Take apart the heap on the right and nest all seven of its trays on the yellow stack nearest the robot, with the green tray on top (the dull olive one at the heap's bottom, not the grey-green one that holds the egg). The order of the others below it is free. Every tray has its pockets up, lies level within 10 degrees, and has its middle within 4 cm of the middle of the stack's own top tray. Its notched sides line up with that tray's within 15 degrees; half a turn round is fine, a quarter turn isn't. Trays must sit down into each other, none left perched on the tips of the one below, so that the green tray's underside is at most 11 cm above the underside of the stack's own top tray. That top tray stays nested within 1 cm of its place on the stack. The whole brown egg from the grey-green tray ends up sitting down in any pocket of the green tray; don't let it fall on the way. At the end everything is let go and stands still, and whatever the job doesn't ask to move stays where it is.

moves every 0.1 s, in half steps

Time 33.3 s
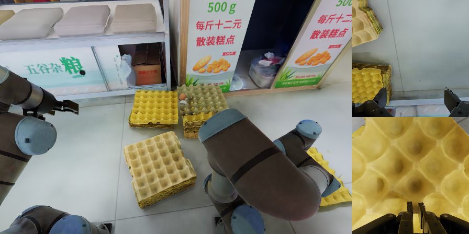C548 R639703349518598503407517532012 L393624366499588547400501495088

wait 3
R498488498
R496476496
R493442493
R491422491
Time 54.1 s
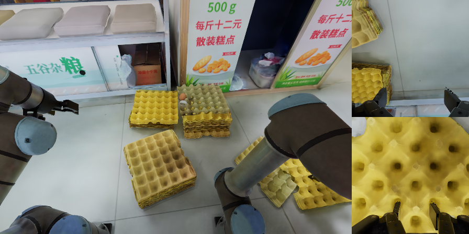C548 R674713342491599513441506419048 L393624366499588547400501495088

R496518502500500502460
R496510502500500502460
R498502500500500500460
R500502502500500500470
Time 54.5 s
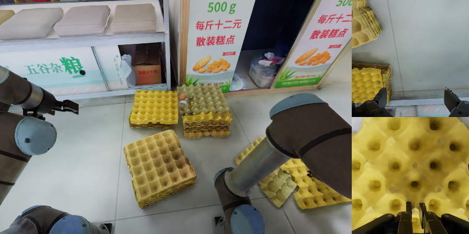C548 R673715342490599513441505419014 L393624366499588547400501495088

R500502500500500500485
R498500500500500500487
R498500500500500500487
R498500500500500500487
R500502502
hold
R502488498
R505474494
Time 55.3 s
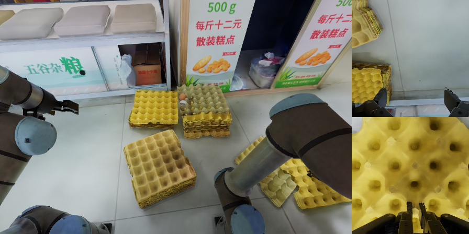C548 R673714342490599513441505419013 L393624366499588547400501495088

R509442489
R511420485
R477396486
R441388488
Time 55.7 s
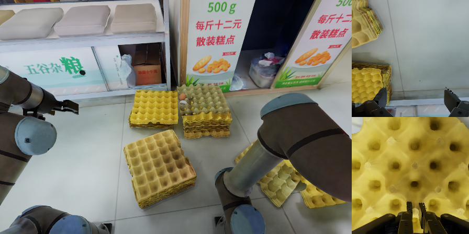C548 R672699340490599513441505419013 L393624366499588547400501495088

R404386493498500498490
R392394496
R379406507496500498490
R376414512496500498490
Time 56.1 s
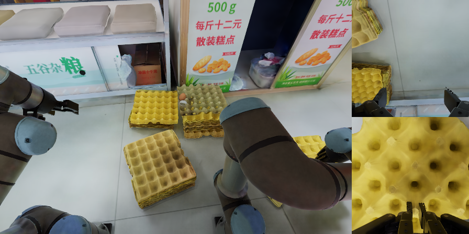C548 R652680339492599512441505419013 L393624366499588547400501495088

R368436532494498495490
R365454543494496495490
R360478559494496495490
R361486563496496498490
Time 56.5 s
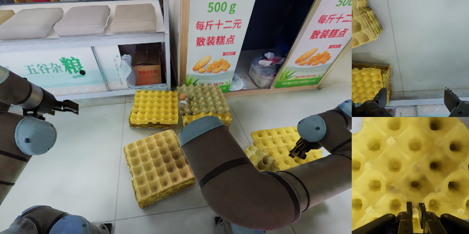C548 R628672348494599508443504418013 L393624366499588547400501495088

R361496567496494498490
R363498565496492498490
R360502561494492495490
R358502557494494495490
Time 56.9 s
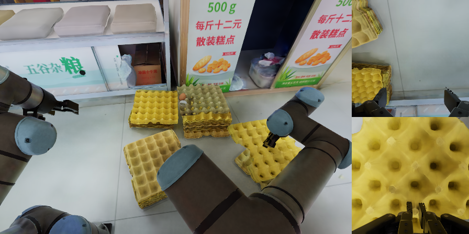C548 R602672360496600505447502415013 L393624366499588547400501495088

R355502548494494495490
R353500542496492496490
R350500532496492496490
R349500526496492496490
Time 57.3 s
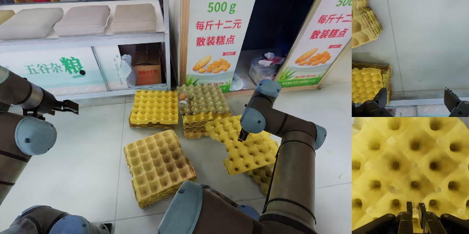C548 R575672367499600502451501413013 L393624366499588547400501495088

R348500514496494498490
R349498508498494498490
R348498496498494498490
R347498487500492498490
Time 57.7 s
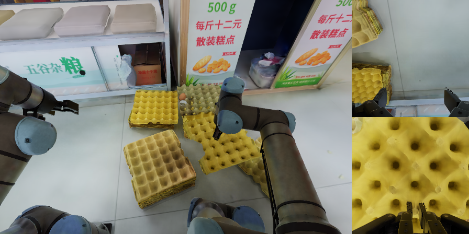C548 R547672368500600501455501411013 L393624366499588547400501495088

R350498474500492500490
R351498466500492500490
R353496458500494500490
R354498454500494500490
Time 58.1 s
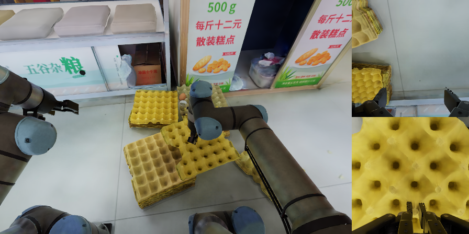C548 R519671361500600501459501409013 L393624366499588547400501495088

R356498454
R354500454500494500490
R352502456
R353508460
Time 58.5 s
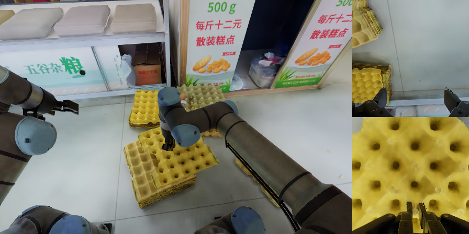C548 R493671353500600501462501407013 L393624366499588547400501495088

R368516471
R385522479
R421520488
R448516495
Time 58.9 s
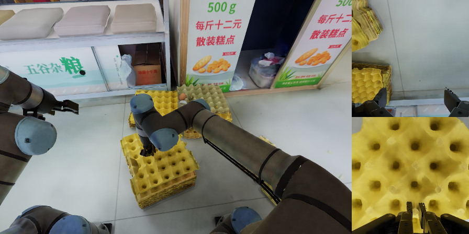C548 R474675349500600501462501407013 L393624366499588547400501495088

R478508500
R490504501
hold
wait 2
R500514500
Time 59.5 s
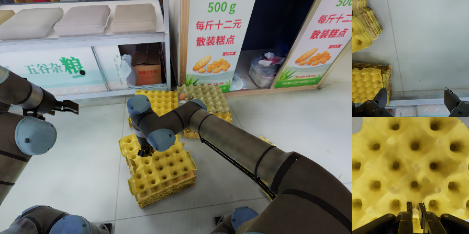C548 R472676349500600501462501408013 L393624366499588547400501495088

R500526500
R500544498
R500548500
R502546498
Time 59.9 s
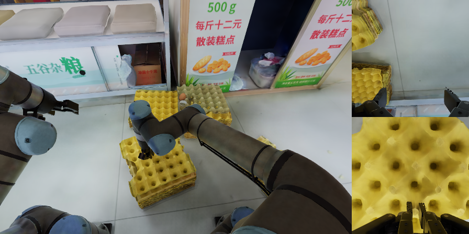C548 R471683349500600501462501408013 L393624366499588547400501495088

R502540498
R502524498500498500535
R502514500500498500535
R502504500500500500535
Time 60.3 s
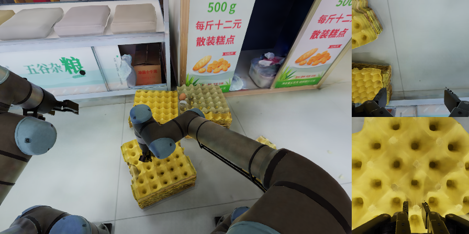C548 R472687349500600501463501407030 L393624366499588547400501495088

R502502498500500500524
R500502498500500500512
hold
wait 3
R502488498
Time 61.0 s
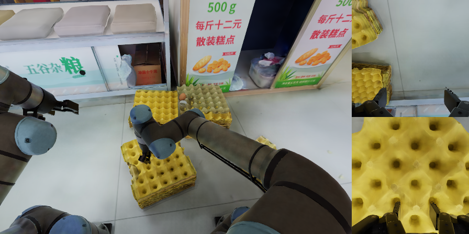C548 R472687349500600501463501407048 L393624366499588547400501495088

R500476500
R512442503
R522420504
R573426511500504500500
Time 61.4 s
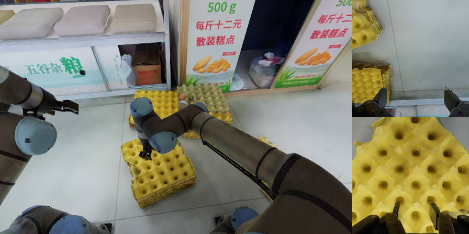C548 R475677350500600501462501407048 L393624366499588547400501495088

R613452517500508500500
R647484522500518500500
R647498522500522500500
R649510520500532500500
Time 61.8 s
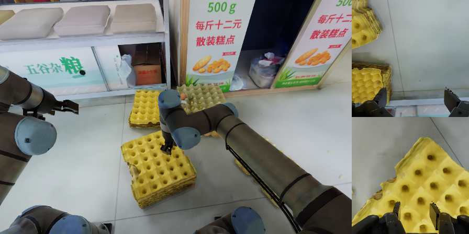C548 R500673354501600501452501412048 L393624366499588547400501495088

R647512518500536500500
R647514516500544500500
R649516518500546500500
R649516516500546500500
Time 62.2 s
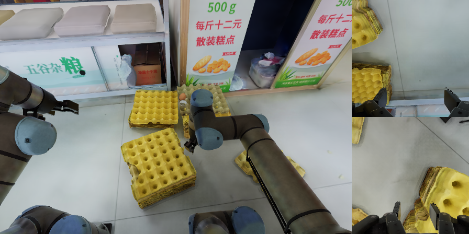C548 R527676357501600501430501428048 L393624366499588547400501495088

R649516514500546500500
R648516512500546500500
R648518512500546500500
R648518512500546500500
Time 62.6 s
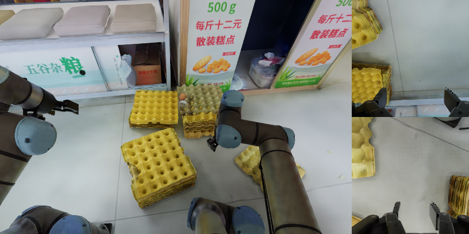C548 R555679359501600501412501452048 L393624366499588547400501495088

R648518512500546500500
R650520510500546500500
R648522510500546500500
R648522508500546500500
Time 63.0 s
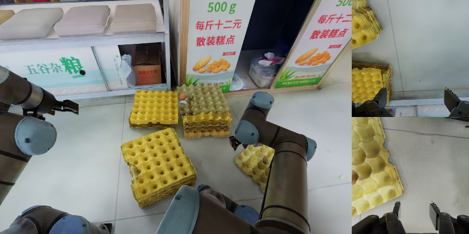C548 R582683361501600500402501479048 L393624366499588547400501495088

R648520508500546500500
R650518508500544500500
R650520506500540500500
R648520506500532500500
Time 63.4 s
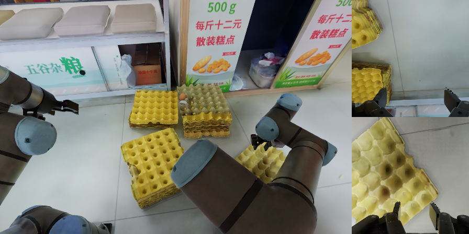C548 R609687363501600500400501506048 L393624366499588547400501495088

R650520504500526500500
R632518505500516500500
R616516503500510500500
R578510503
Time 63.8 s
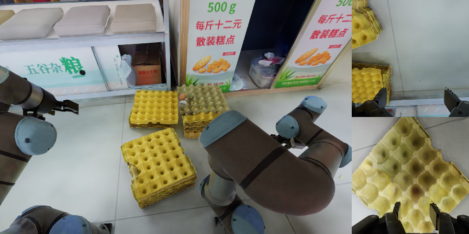C548 R632690363501600499401501516048 L393624366499588547400501495088

R552506503
R522502502
R510500501
hold
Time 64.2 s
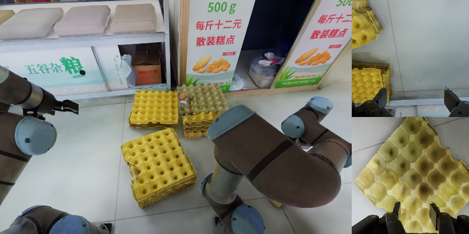C548 R637691364501600499401501517048 L393624366499588547400501495088

hold
R502510500
R502524500
R500558498
R500582498
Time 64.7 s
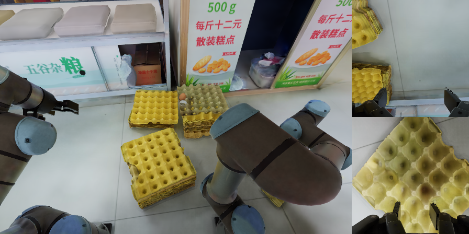C548 R637697364502600500401502517048 L393624366499588547400501495088

R498606498
R500612500
R498594498
R500574498
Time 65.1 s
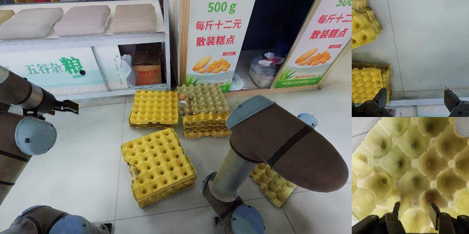C548 R637715364501600500401502517048 L393624366499588547400501495088

R500546498
R500536500
R498518500500500502460
R498510500500500502460
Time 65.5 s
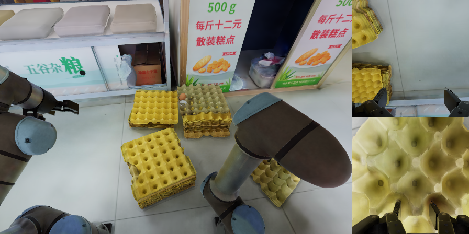C548 R637721364501600500401501517039 L393624366499588547400501495088

R498502500500500502460
R500500500500500500469
R500500500500500500485
R502500500500500500488
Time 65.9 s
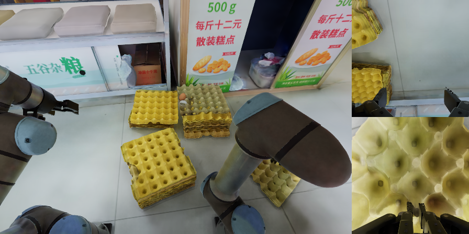C548 R637721364501600500401501517012 L393624366499588547400501495088

R500500500500500500488
R500500500500500500488
R502486498
R502474498
R502438496
R503416494
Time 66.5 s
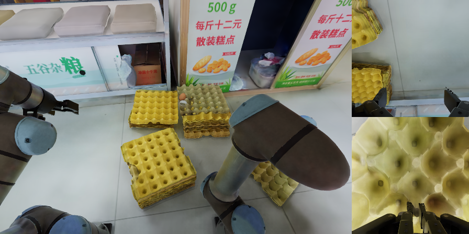C548 R637715363500600499401501517012 L393624366499588547400501495088

R469390491
R433386488
R399386488
R391392488
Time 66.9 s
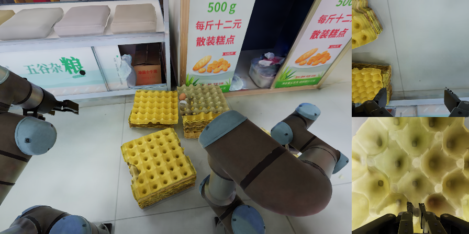C548 R624695361500600499401501517012 L393624366499588547400501495088

R385396487
R385394485
R378404492500504500490
R371414502502506500490
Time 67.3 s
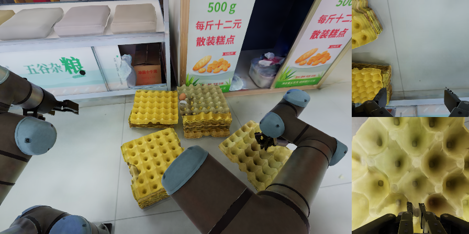C548 R602676359500600499402501518012 L393624366499588547400501495088

R360442517502508500490
R355458526502508500490
R350482534500510502490
R350490534500510502490
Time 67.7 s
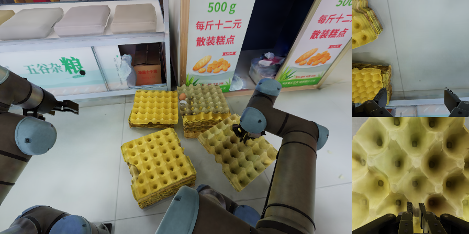C548 R576670364500600500403500523012 L393624366499588547400501495088

R345498523500510500490
R344496511500510500490
R344496497500510500490
R346498489500510500490
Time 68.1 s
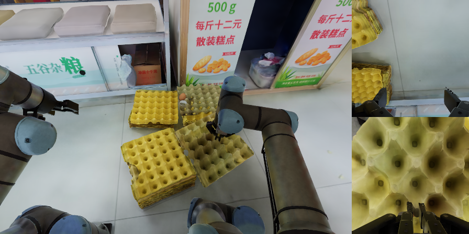C548 R547669365500600500404500529012 L393624366499588547400501495088

R345498479500510500490
R348496475500510500490
R346496471500508500490
R346496471500508500490
